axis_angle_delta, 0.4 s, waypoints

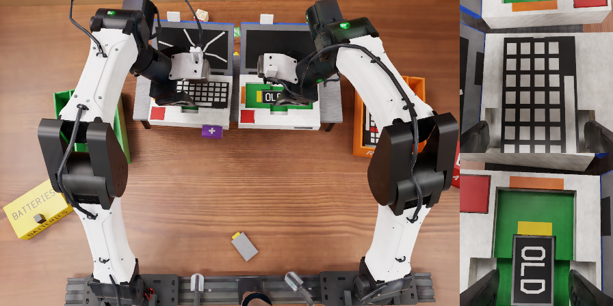R 416 -75 128, 2 51 -86, 100 -2 2, 50. L 424 118 143, -1 -55 -83, -99 9 -5, 72. Camera 24 27 902, 31 1 -95, -2 -100 -2

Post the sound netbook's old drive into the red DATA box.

right position: 0.0 0.1 -1.4; rotation: 0.14 0.93 -0.34 2.5
left position: 0.0 0.3 2.0; rotation: -0.08 -0.98 0.20 2.6
